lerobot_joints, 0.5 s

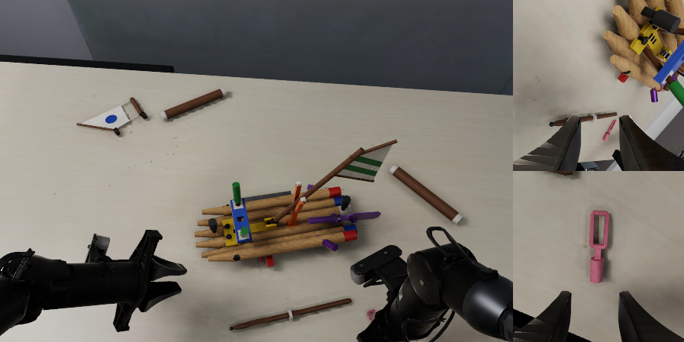R joints 27 82 -31 2 51 -11, 153 -237 66, -8 -4 -100, 49 -87 0, 33. L joints -16 65 -17 -80 42 -4, 188 124 102, 34 -69 -64, 68 -29 67, 26. Camera -8 -31 734, 55 6 -83, 10 -99 0
{"right_j1.pos": 27.4, "right_j2.pos": 82.0, "right_j3.pos": -30.7, "right_j4.pos": 2.3, "right_j5.pos": 51.2, "right_j6.pos": -11.3, "right_grip.pos": 34, "left_j1.pos": -15.9, "left_j2.pos": 64.7, "left_j3.pos": -17.3, "left_j4.pos": -80.4, "left_j5.pos": 41.9, "left_j6.pos": -3.7, "left_grip.pos": 27}

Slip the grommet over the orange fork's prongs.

{"right_j1.pos": 27.3, "right_j2.pos": 88.2, "right_j3.pos": -25.0, "right_j4.pos": 4.4, "right_j5.pos": 38.9, "right_j6.pos": -12.4, "right_grip.pos": 35, "left_j1.pos": -15.9, "left_j2.pos": 64.7, "left_j3.pos": -17.3, "left_j4.pos": -80.4, "left_j5.pos": 41.9, "left_j6.pos": -3.7, "left_grip.pos": 28}
